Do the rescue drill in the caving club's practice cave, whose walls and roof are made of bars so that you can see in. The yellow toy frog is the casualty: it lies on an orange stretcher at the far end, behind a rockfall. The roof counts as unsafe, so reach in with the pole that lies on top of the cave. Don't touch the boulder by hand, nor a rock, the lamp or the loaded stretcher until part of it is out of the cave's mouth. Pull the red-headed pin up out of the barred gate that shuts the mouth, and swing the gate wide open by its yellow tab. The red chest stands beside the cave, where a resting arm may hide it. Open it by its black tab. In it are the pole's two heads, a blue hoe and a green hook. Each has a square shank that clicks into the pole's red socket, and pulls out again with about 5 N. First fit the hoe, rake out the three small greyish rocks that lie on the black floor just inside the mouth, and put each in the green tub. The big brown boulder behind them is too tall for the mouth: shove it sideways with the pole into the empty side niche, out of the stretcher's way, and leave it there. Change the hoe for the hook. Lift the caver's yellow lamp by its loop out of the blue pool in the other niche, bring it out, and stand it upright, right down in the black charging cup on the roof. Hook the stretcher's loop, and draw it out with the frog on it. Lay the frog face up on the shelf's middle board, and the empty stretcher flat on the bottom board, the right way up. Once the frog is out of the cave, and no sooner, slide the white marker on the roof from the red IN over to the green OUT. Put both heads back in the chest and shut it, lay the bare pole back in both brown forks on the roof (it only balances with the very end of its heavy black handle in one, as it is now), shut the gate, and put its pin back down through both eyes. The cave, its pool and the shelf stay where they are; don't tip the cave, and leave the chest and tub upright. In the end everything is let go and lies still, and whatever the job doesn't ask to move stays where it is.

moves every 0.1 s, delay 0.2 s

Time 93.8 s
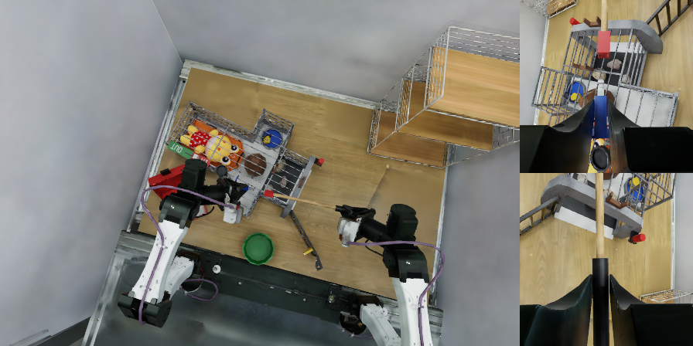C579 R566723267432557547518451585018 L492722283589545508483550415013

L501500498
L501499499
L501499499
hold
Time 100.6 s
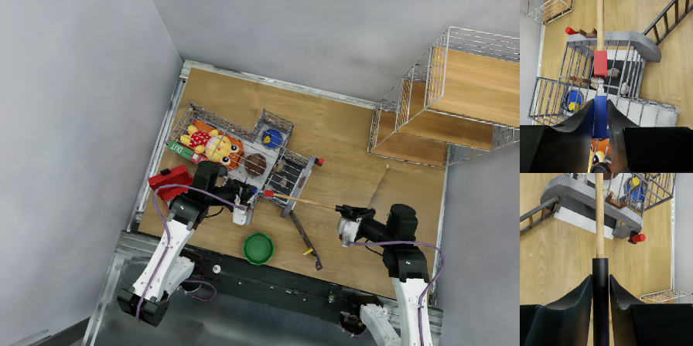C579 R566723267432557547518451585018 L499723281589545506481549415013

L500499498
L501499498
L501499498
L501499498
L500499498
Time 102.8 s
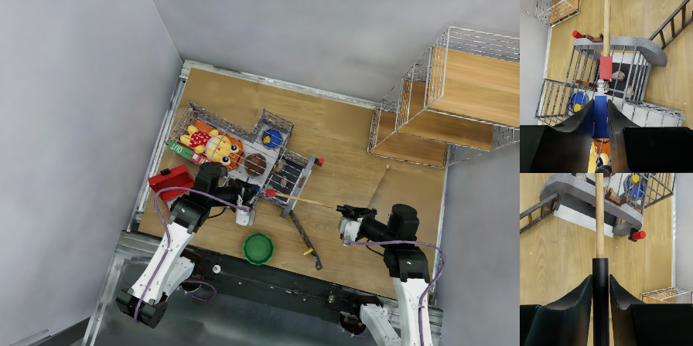C579 R567724267433557548519451585018 L501721282590544509483551416013

R459477492506482515490 L537485466498520487490
R457476491506481515490 L538484464498521486490
R455476491506480516490 L539483463498522486490
R455476491506480516490 L538483462498523486490
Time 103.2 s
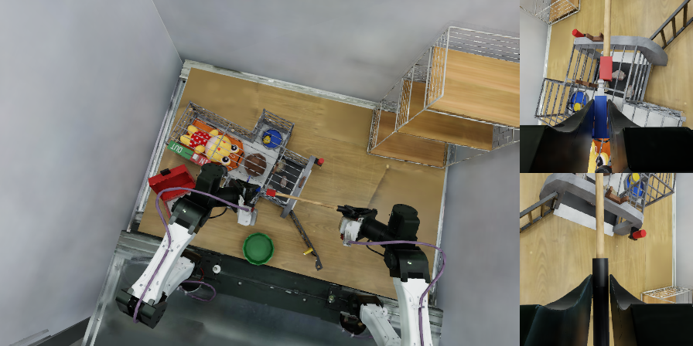C579 R568724267434557548520452585018 L502721282589545510484551416013

R454475491506480516490 L537482462498523485490
R462480493505483513490 L533486467498520488490
R469484495504486510490 L529491473497516490490
R476488497503490507490 L523495479498513492490
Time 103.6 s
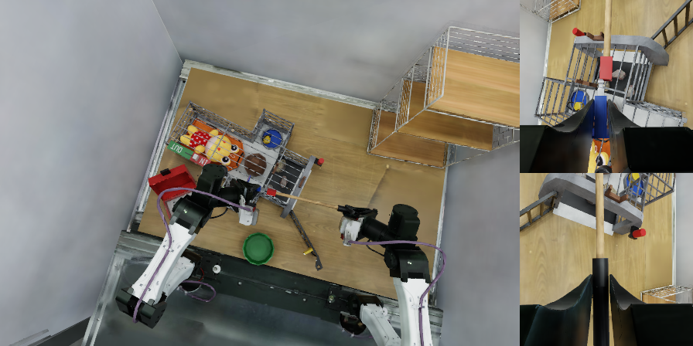C579 R568724267434558548520452585018 L502721282589545511484551416013

R482491498503492506490 L519498483498510494490
R486493499502494504490 L516500486498508496490
R486493499502494504490 L516500486498509496490
R489495500502496503490 L513502488498507497490
R492497500501497501490 L511504490498505498490
R495498500501498501490 L510505491498504498490
R497499501501499500490 L508506493498503499490
R499500501500500499490 L506507494498502500490
R497499501501499500490 L508506493498504499490
R494498500501498501490 L510505491498505498490
R494498500 L510505491498505498490
R494498500 L510505491498505498490
R494498500 L510505491498505498490
R494498500 L510505491498505498490
R494498501 L510504491498504498490
R494497501 L509503492498504499490
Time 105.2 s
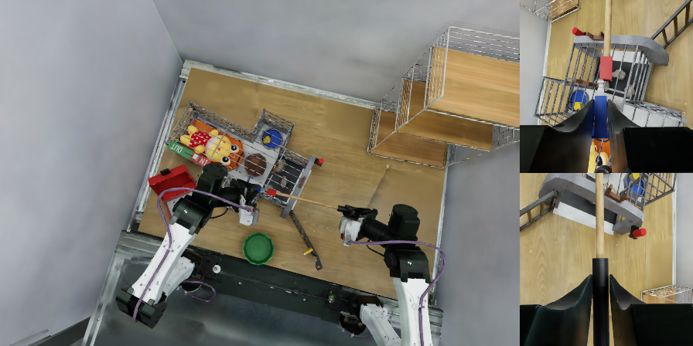C579 R568724267434558548520452585018 L502722282588545511484551416013

R494496502502498501490 L508502492498504498490
R494496501502497501490 L508501492497504498490
R493496501502497501490 L508501492497504498490
R493496502502497501490 L505502489496506498490
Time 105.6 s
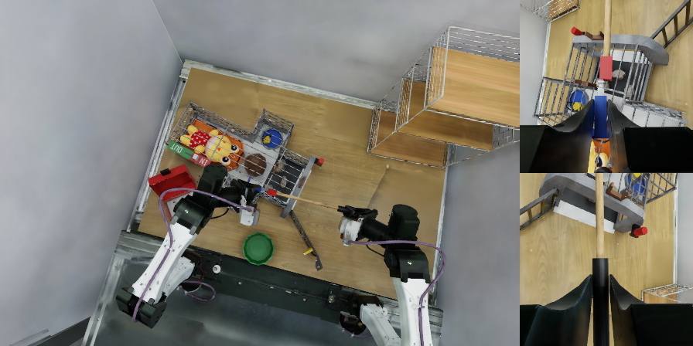C579 R569725267435559548520452585018 L502723282588546511484551416013

R493496501501498501490 L501504487494507497490
R493496501501498502490 L498503491496506498490
R493496501501498502490 L495503494497505498490
R495496502501498502490 L495502497498503498490
R495496502 L493502498498502499490
R496496502 L491502500
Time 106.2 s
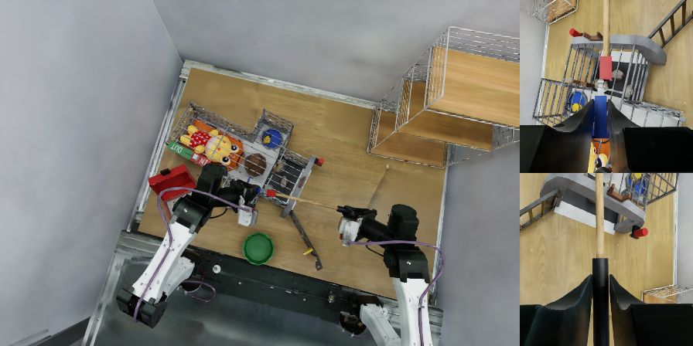C579 R568725267434559548519452586018 L502723282589545509482551416013

R496496502 L490503500
R497496502 L490503500
R498496503 L489503502
R499496503 L490503503
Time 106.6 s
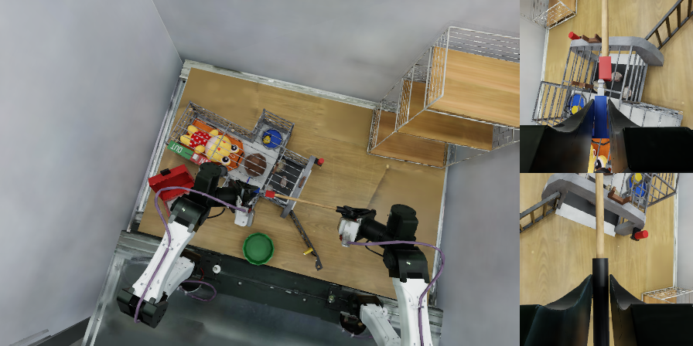C579 R567724267434558547518452586018 L501722281590543506481551416013

R499497503 L491503504499498502490
R500497503 L493503505499497502490
R500497503 L494502506499497502490
R500498502 L494503506499496503490
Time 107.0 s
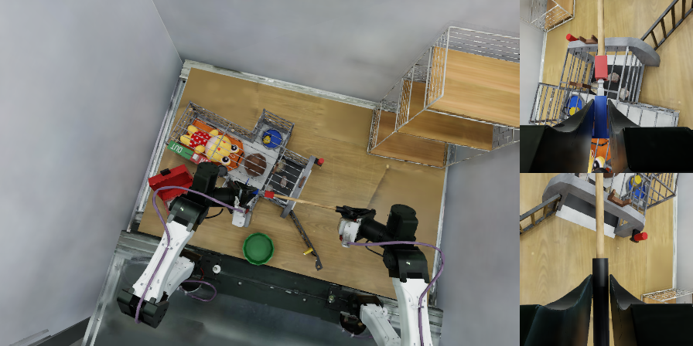C579 R567724267433557547518452586018 L500723280591542504480550416013

R500498503 L494503506500497503490
R500498503 L494502507500496503490
R500498503 L493502507500496503490
R500498502 L493502507500496503490
R500498503 L493502507500496503490
R500498503 L493503507500496503490
R500498502 L493502507500496503490
R500498502 L494503507500496503490
R500498502 L494503507500496503490
R500498502 L494502506500496503490
R500498502 L493503507500496503490
R500498502 L493502507500496503490
R500498502 L493502507500496503490
R500498502 L493502507500496503490
R500498502 L493503507500496503490
R500498502 L493503507500496503490
R500498502 L493502507500496503490
R500498502 L494502507500496503490
R500498502 L494502507500496503490
R500498502 L494502507500496503490
R500498502 L493502507500496503490
R500498501 L493503507500496503490
L494503506500497503490
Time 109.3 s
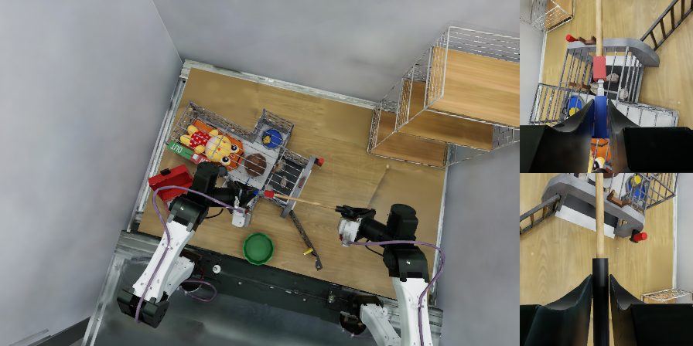C579 R567724267433557547518452586018 L500723280591542503480550416013

L494502506500497502490
L494502506500497502490
L494502506500497502490
L494502505500497502490
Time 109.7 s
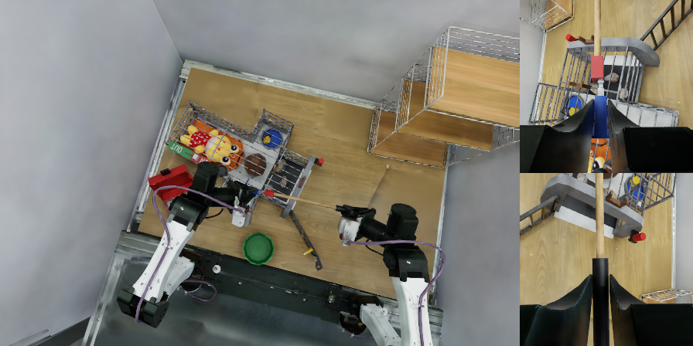C579 R567724267433557547519451585018 L500723280591542503480550416013

L495502505500497502490
L495502505500497502490
L495502505500497502490
L495502505500497502490
L495502505500497502490
L495502505500497502490
L495502505500497502490
L495502505500497502490
L495502505500497502490
L497501504
L498501503
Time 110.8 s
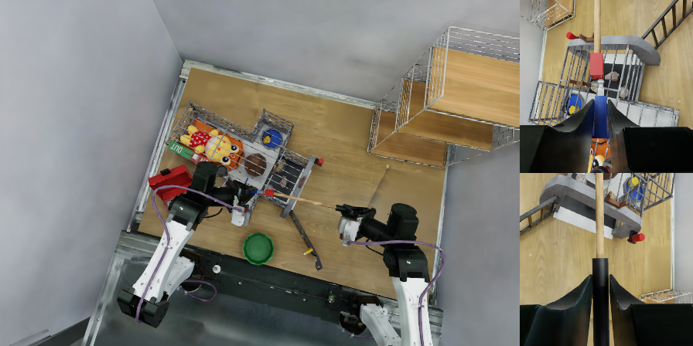C579 R567723268432557547519451585018 L499723281590542504481550415013

L499500502
L499500502
L499500502
L499500502
L499500502
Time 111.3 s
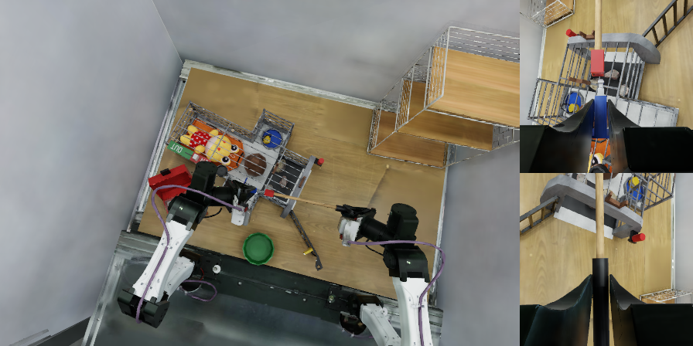C579 R567723267432557547519451585018 L498723281590543505481549415013

L499500502
hold
hold
hold
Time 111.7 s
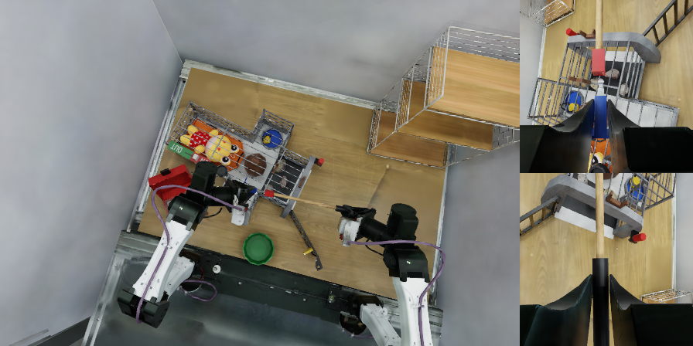C579 R567724267432557547519452586018 L498723281590544506481549415013

hold
hold
hold
hold
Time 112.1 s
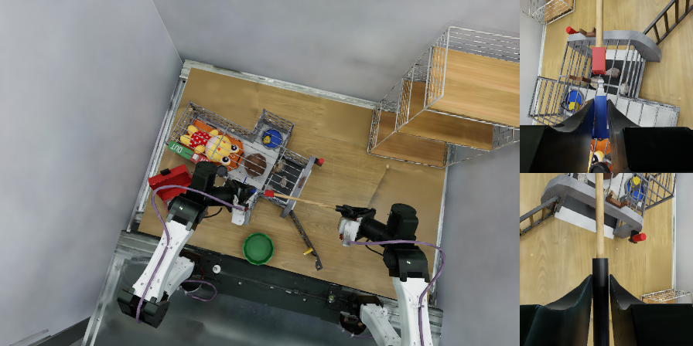C579 R567724267432557547519452586018 L498723281590544506481550415013

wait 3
L501499500499500501490
L502498500498499502490
L504498501498499502490
L504499501498498502490
L508500500
L510499500500499500490
L512499499
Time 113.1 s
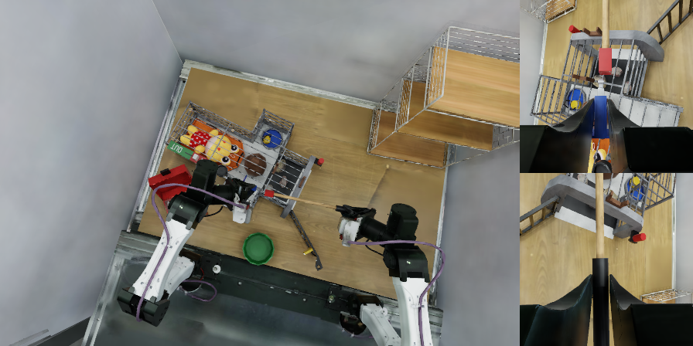C579 R567724267432557547519452586018 L499722282589545507482549415013

L512498499501500499490
R494497499501497502490 L516494493501505495490
R487493498502494505490 L521489486500510491490
R480490496503491507490 L524488482500512490490
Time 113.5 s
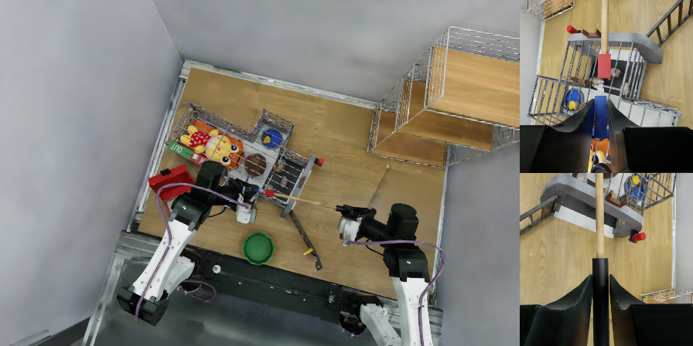C579 R567724267433557547519452585018 L500723282588547508482548414013

R474486495504489509490 L526489478500514490490
R470484494505486511490 L530486474500516489490
R465481492505484513490 L533484471500519487490
R462479491505483514490 L536482468500520485490
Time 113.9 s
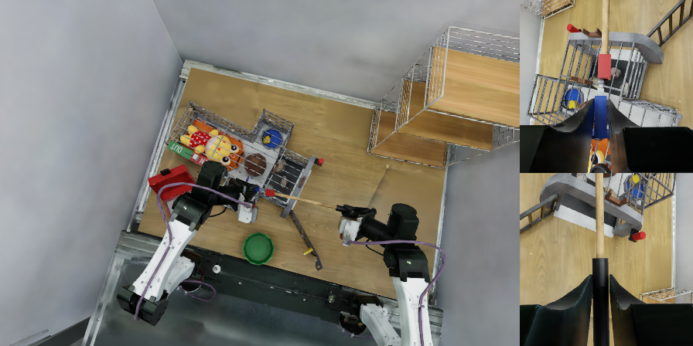C579 R567724267433557547519452585018 L501723282588548509483547413013

R459477491506482515490 L538480466500522484490
R457476490506481516490 L540479464500523483490
R456475490506480517490 L541478463500524483490
R456476490506480517490 L540477463500525482490
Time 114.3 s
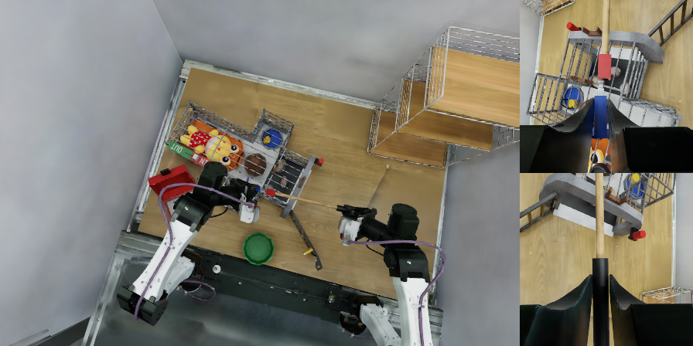C579 R568724267434558548519451585018 L501723282587549510484547413013

R455476489506480517490 L539477462500525482490
R462480492505483514490 L534482467500522485490
R469485494504487511490 L530486473500518487490
R477489496503490508490 L524490478500515490490
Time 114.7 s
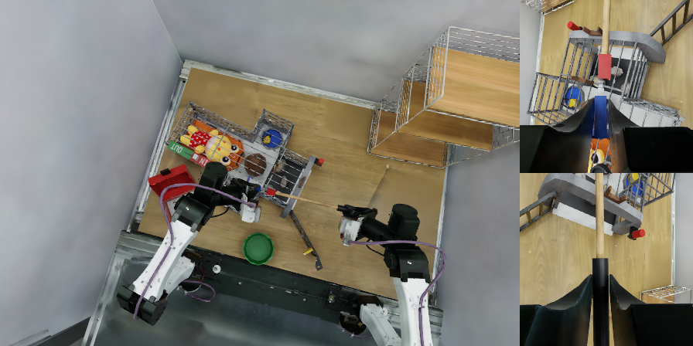C579 R568724267434558548520451585018 L502723283586549511484547413013

R482492497502492506490 L520493482500512491490
R487495498502494504490 L517495485500510493490
R487495498502494504490 L517495485500510493490
R490497499501496503490 L514497487500509494490
R493498499501497502490 L512499489500507495490
R496499499500498501490 L511500490500506496490
R498501500500499500490 L509501492500505497490
R500502500500500499490 L507502493500504497490
R497500500500499500490 L509501491500506496490
R495499499500498501490 L511500490500507496490
R495499499 L511500490500507496490
R495499499 L511500490500507496490
R495499499 L511500490500507496490
R495499499 L511500490500507496490
R495499499 L511500490500506496490
R495499500 L510499491500506496490
R495498501 L510497491500506496490
R495497502502498502490 L510496492500506495490
R495497502502498502490 L510496492500506495490
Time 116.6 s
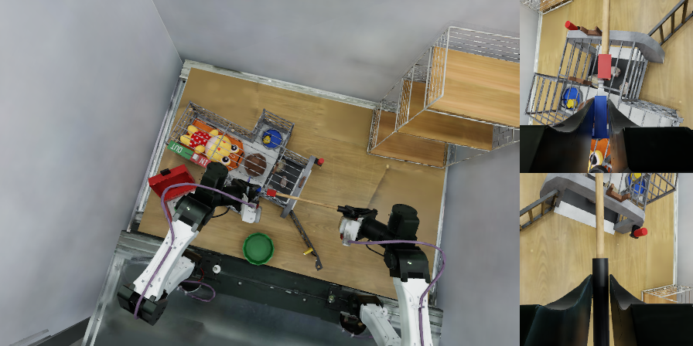C579 R568724267435559548520452586018 L502724282586549510484547413013

R495497501502498502490 L506492488500507495490
R495497501502498502490 L503489485499509494490
R495497502502498502490 L499490488499508495490
R495497501502498502490 L496491491499506495490
R496497502 L492493498501502497490
R499498503 L491494502
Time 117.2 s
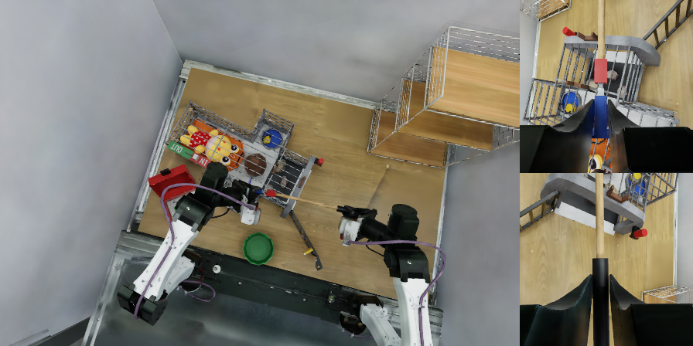C579 R568724267434558547519452586018 L503724281587548507481546413013

R499499503 L489495503
R500499502 L487496503
R500499502 L486496503
R500499502 L486496503
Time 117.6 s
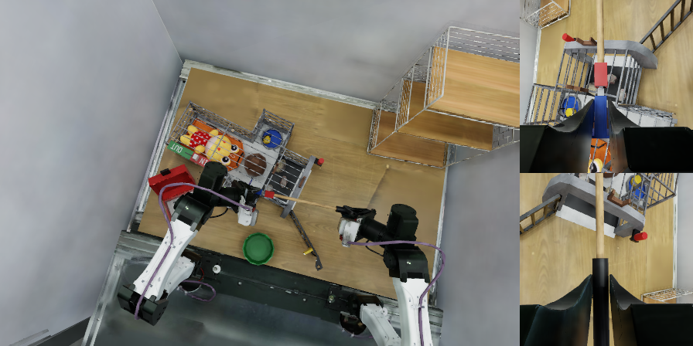C579 R567724267433558547518452586018 L502723280589545503479547414013

R500499502 L487495503
R500499502 L489495502
R500499502 L491494501
R500499502 L494494501
